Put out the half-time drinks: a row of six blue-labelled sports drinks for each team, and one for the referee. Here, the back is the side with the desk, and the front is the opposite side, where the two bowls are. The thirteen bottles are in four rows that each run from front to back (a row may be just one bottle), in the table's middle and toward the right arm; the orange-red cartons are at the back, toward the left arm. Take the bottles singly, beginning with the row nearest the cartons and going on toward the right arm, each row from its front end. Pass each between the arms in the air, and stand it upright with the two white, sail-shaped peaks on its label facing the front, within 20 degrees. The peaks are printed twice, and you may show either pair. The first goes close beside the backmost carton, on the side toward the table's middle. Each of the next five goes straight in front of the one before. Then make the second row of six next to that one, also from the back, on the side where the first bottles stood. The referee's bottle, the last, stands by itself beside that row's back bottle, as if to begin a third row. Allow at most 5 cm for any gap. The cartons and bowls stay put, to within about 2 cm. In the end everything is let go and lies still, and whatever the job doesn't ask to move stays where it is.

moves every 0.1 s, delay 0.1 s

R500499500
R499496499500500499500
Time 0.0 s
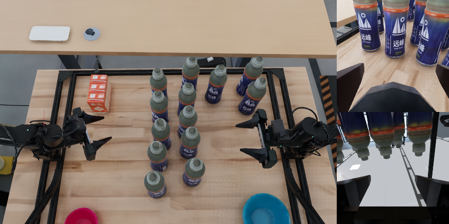C565 R552705318400490498503490401080 L442726332586533539541500409080

R498492498501499497500
R496488497501499495500
R493485496501498494500
R490481493501498493500
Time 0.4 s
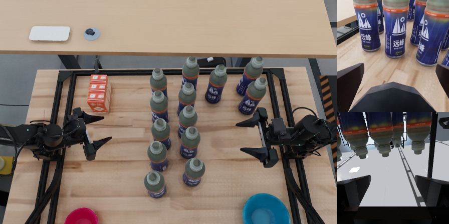C565 R551701317400495497503491400080 L442726332586533539541500409080

R487479493502498492500
R483479491502497492500
R478478490502498491500
R473479487502497490500
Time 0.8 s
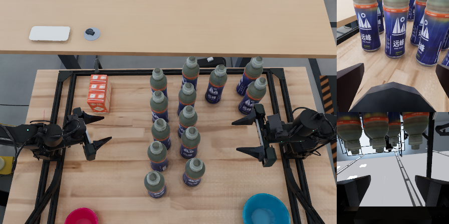C565 R545693314400506494506492400080 L442726332586533539541500409080

R468481486503497489500
R463485485503497489500
R460488482503496489500
R457494480503496489500
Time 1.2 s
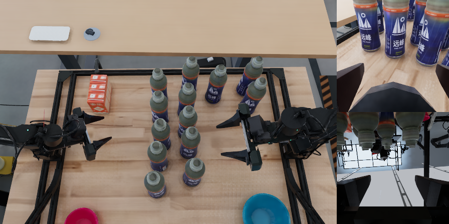C565 R531687308403523491508495400080 L442726332586533539541501409080

R455498479503497489500
R454503479503497489500
R455508479503497490500
R457512479503497491500
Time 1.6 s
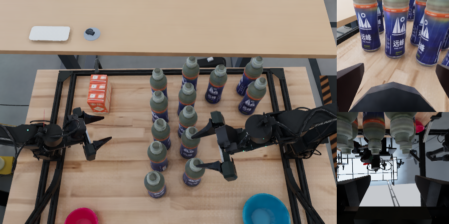C565 R513687300408538488512498401080 L442726332586533539541501409080

R459516479503497491500
R463517481502498491500
R468518483502498492500
R473517485502498494500
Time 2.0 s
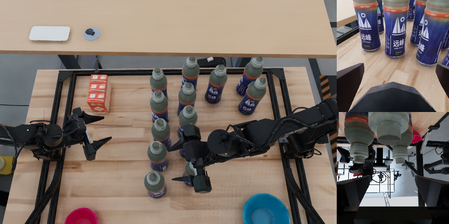C565 R497693292414549486516500401080 L442726332586533539541501409080

R478516488501498495500
R485513491501499496500
R491508495
R497503497
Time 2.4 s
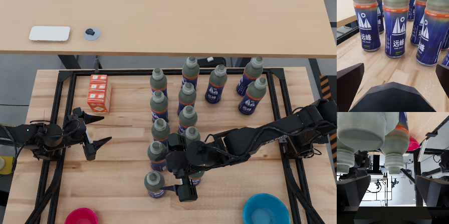C565 R490699288418555485518500402080 L442726332586533539541501409080

R499502499
hold
hold
hold
R497505499500499500482
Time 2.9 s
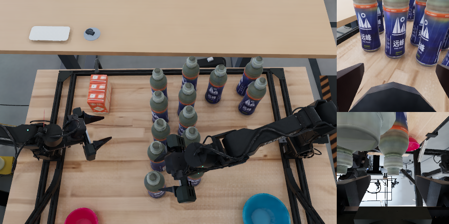C565 R489699287418555485518501402080 L442726332586533539541501409080

R494508499500499500482
R492510499500500500489
R492510498
R491510498
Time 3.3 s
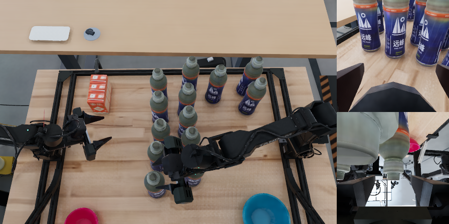C565 R487702287418555485518501402063 L442726332586533539541501409080

R491510498
R494507498
R495504500
R497502499500500500460
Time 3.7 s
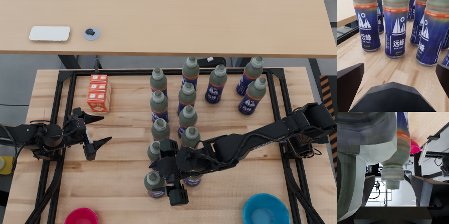C565 R484706286418555485518501402063 L442726332586533539541501409080

R499501499500500500460
R500501500500500500460
R500501500500499500462
R500501500500500500463
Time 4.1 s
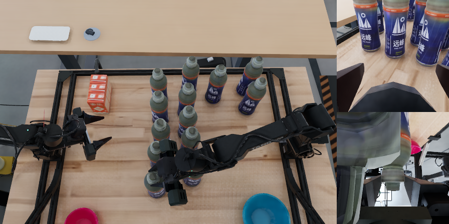C565 R484706286418555485518501402039 L442726332586533539541501409080

R500500500500500500463
R500496500
R500490501500500501490
R500486500
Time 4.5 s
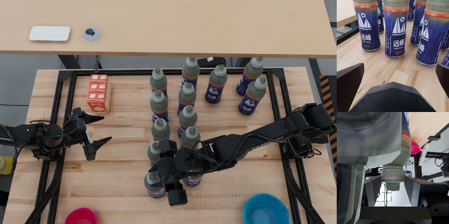C565 R484706286419556485518501402039 L442726332586533539541501409080

R500483500
R500480499
R500480499
R500485500
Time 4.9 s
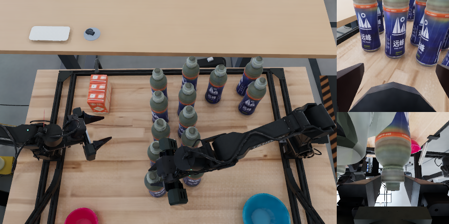C565 R484703286419557485518501402039 L442726332586533539541501409080

R499490500
R499495500
R499494500
R500495500
R500495500
R500497499
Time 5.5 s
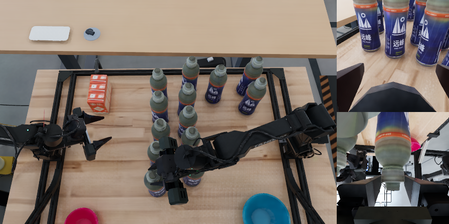C565 R484701286419557485518501402039 L442726332586533539541501409080

R500496500
hold
R500498500
hold
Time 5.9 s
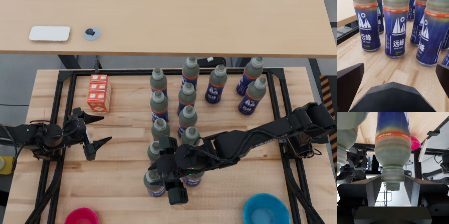C565 R484700286418556485518501402039 L442726332586533539541501409080

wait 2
R495499503
R482493509500502500490
R467489517500504500490
R460487524500505501490
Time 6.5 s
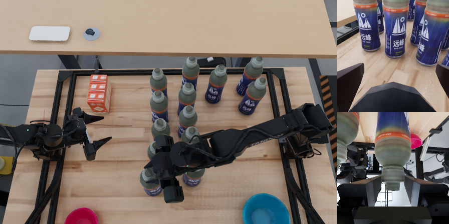C565 R479698288418556486517500401039 L442726332586533539541501409080

R460489526500504501490
R467493525500504500490
R479496517
R491499507
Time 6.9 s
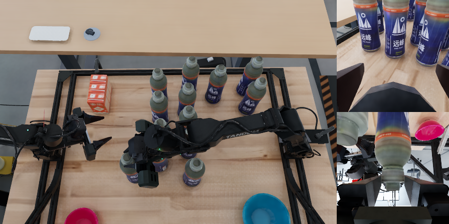C565 R465695299417555492510501401039 L442726332586533539541501409080

R498499501
hold
hold
hold
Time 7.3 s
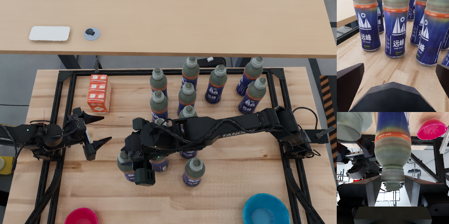C565 R463695299417556492510500401039 L442726332586533539541501409080

hold
R497501527500507500490
R495502586500523500490
R501501633499535500490
R507501620500532500490
R507500556500515501490
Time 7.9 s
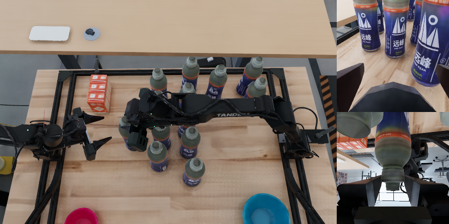C565 R463695335419556519478501403039 L442726332586533539541501409080

R502499507
R499500493
R500499498
R501498502
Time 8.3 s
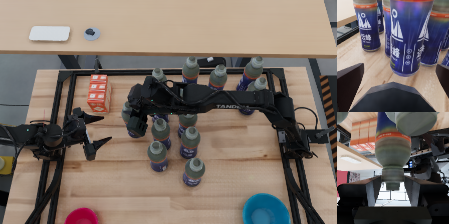C565 R464695342420555524472501404039 L442726332586533539541501409080

hold
hold
hold
hold
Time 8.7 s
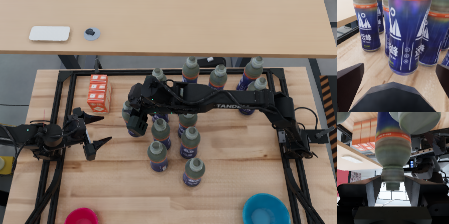C565 R464695342420555524472501404039 L442726332586533539541501409080

hold
L501497500
L502493500500501502500
L505486500499502504500
L510480501499503506500
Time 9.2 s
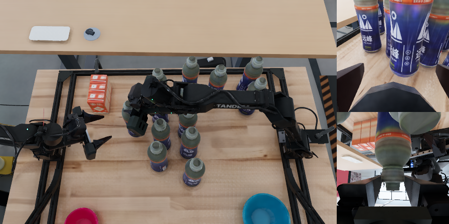C565 R464695342420555524472501404039 L442724333585534539541501409080

L515477501498504507500
L520476502498504507500
L525476503497504507500
L528479505496504507500
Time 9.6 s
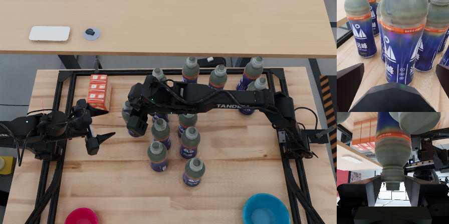C565 R464695342420555524472501404039 L450714333583545533536502407080

L528483508496503507500
L527488509496503505500
L522492508497502504500
L513495505498502502500
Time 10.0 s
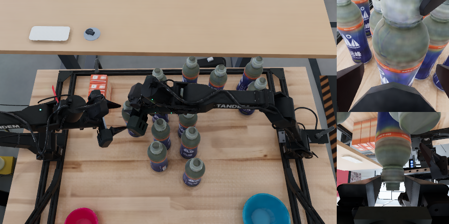C565 R464695342420555524472501404039 L459710336579554528533500406080

L505498502
hold
hold
hold
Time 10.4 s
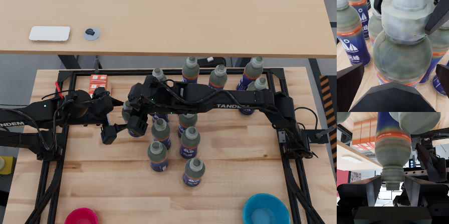C565 R464695342420555524472501404039 L461710337579555526532500405080

hold
L504502501
L507504503501499500500
L509506503
L509506502
L509507504
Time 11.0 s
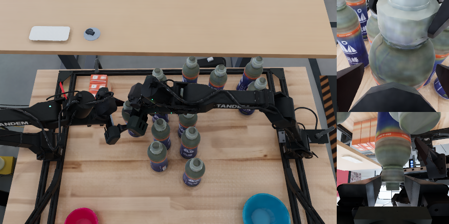C565 R464695342420555524472501404039 L465712338579555527532500405080

L509506504
L507505502
L505503502
L502502500500501501460
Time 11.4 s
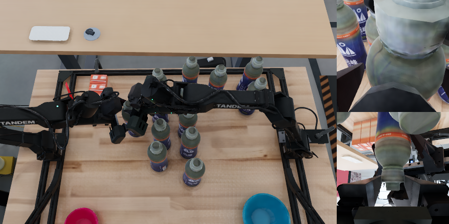C565 R464695342420555524472501404039 L467713339579555528533500405080

L500501500500500501460
L500499500500500500460
L500500500500500500460
L500501500500500500460
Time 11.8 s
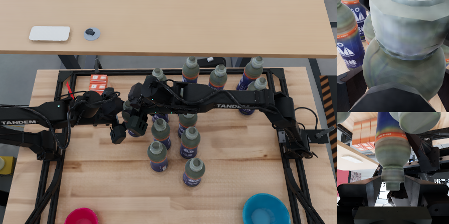C565 R464695342420555524472501404039 L468714339579555527532500405064

L500501500500500500460
R500502500500500499514 L500499500
R500504500500500499511 L501498501500500499490
R502501499500500499509
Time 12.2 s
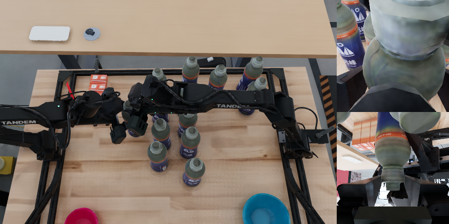C565 R464693342419554524472500404047 L467715339578557527532501405064

R505500498 L501497500
R505501499 L501496500
R504500499 L501495500
R504501499 L501497500
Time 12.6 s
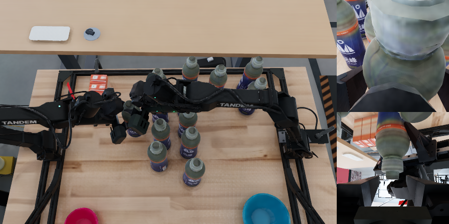C565 R466691342419554524471501404048 L467715340578556527532500405064

R504501499 L501497500
R504502499
R503502498
R503503499
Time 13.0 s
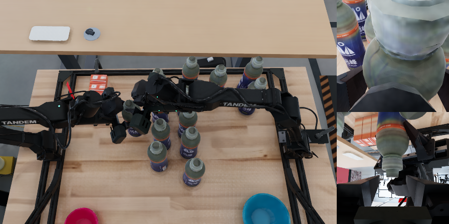C565 R467689341419554524471501404048 L468714340579555527532500405064

R503502500
R503503499
R503503499
R502503500
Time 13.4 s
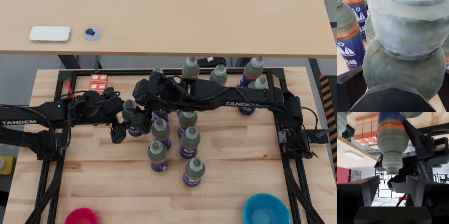C565 R468688341419554524471501404048 L468714340579555527532500405064

R502504499499500499532
R502503499499500499532
R503503499500500498521
R503502499
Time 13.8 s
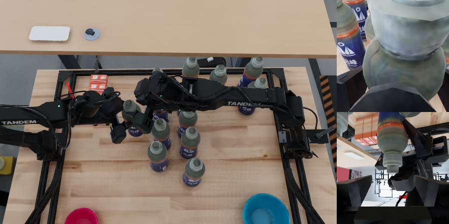C565 R469687341419554524471500404077 L468714340579555527532500405064

R503502499
R502503499
R501504499
R500505500
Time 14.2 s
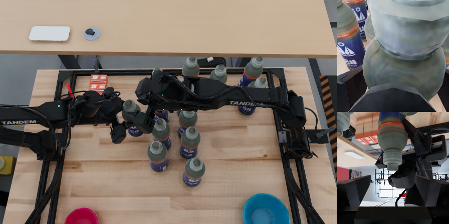C565 R470686340419554524471500404079 L468714340579555527532500405064

R500506500
R500506499
R499507499
R499506500
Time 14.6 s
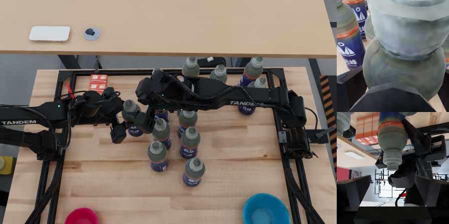C565 R470686340419554524471500404079 L468714340579555527532500405064

R500504500
R500503500
hold
hold
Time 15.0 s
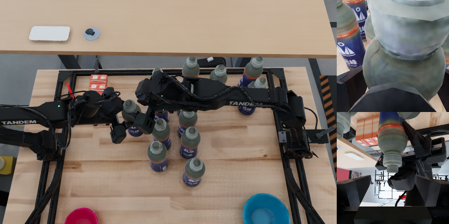C565 R470687340420555524471501404079 L467714340579555527532500405064

hold
L500500502
L500502509500500501490
L500505518501500503490
L500506528501501504490
L498506535500501504490
L495507541500501503490
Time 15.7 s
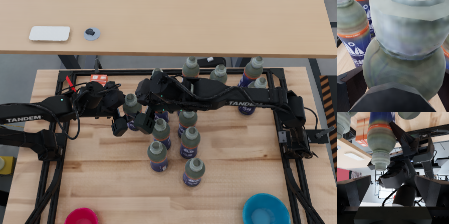C565 R470687340420555524471501404079 L467716348577558527532502405064

L491508546
L487507549
L482505550
L478504548500501499490
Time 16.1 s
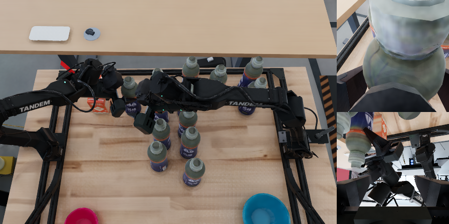C565 R470687340420555524471501404079 L462719369576559526532501405064

L475504544501501498490
L475502539501501497490
L477501532501500497490
L482500523
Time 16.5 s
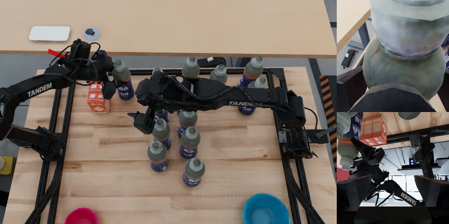C565 R470687340420555524471501404079 L452719385579556526532500405064

L489500513501500498490
L496501504
hold
hold
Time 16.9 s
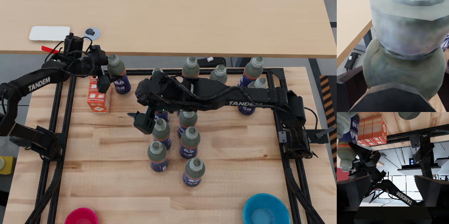C565 R470687340420555524471501404079 L449719389580554527532500405064

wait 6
R505503490499499499500
R518513463498496495500
R535521438497493491500
R549527429497491488500
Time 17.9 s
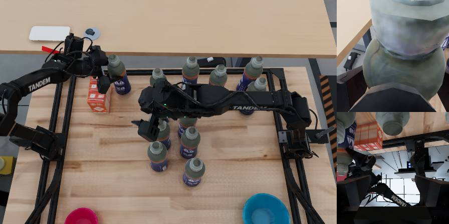C565 R477691327423561519476500403079 L449720389580554527532500405064

R551527438498492489500
R538519461499495492500
R517508485499499497500
R504501499
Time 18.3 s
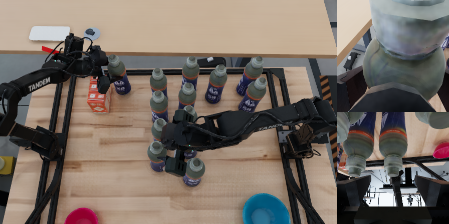C565 R492699309429569512484501401079 L449720389580554527532500405064

hold
hold
hold
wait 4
R498501500500500500483 L500504500
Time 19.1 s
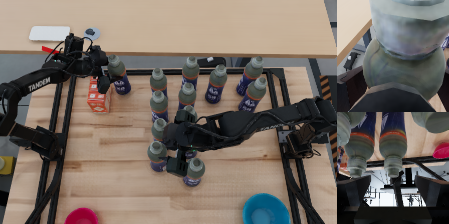C565 R492698310429569512484500401079 L449720389580554527532500405064

R498504501500500500483 L500508499
R497504501500500500489 L500510500
R497504500 L500509500
R496503500 L500507500499500501490
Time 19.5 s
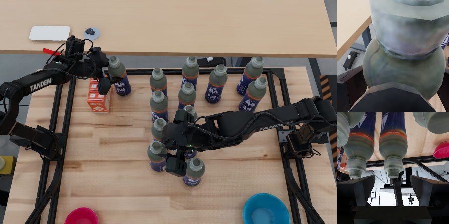C565 R492699310428569512483500401063 L449723388580554527532500405064

R496503499 L499506499
R496504500 L499503500499500500514
R497504500 L500501500500500500514
R497505500 L500501501500500500512
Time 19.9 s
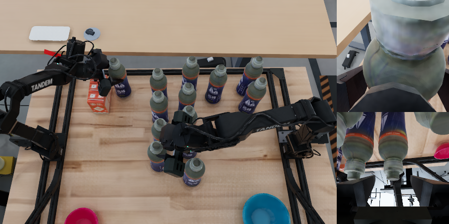C565 R490701310429569512483500401063 L449723388580554526532499405074

R496505500 L500502500
R497504500 L495499498
R497504500 L491497497
R497503500 L489496496
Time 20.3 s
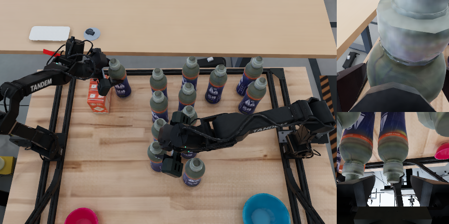C565 R489702310428569512483500401063 L448722388580554526532499405076

R496504500 L490496496
R497504500 L490495496
R497504500 L489495496
R497505500 L489495496
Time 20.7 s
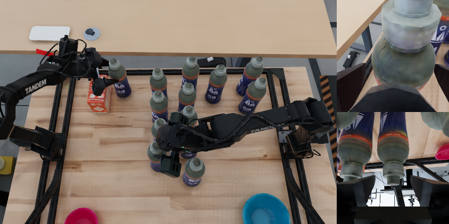C565 R488704310428569512483500401063 L444720386580554526532499405076

R496505500 L489496496
R497504500 L490496496
R497503500 L490495496
R498503501 L489495496
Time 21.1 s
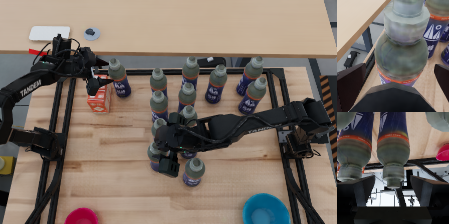C565 R487705311429569512483500401063 L440717385580554526532499405076

R498503500 L490496496
R498502500 L494493497
R498503499 L498489499
R499502499500499500460 L500487500
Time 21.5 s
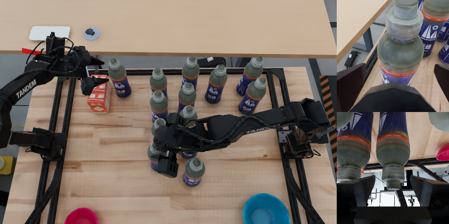C565 R486706311429569512483500401063 L437714384580554526532499405076

R500501499500499500460 L499488500
R500501500500500500460 L499488500
R500500500500500500462 L500488499
R500500500500500500463 L500493499
